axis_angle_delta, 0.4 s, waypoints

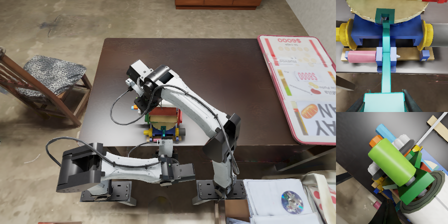R 292 69 233, 24 24 -94, 71 -70 0, 0. L 154 -3 90, 76 2 -65, 4 -100 0, 30. Camera -98 -2 843, 51 -2 -86, -2 -100 2

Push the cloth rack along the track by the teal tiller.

right position: 2.3 0.6 0.5; rotation: 0.68 -0.56 -0.48 2.8
left position: 0.0 0.0 0.0; gripper: 0.0
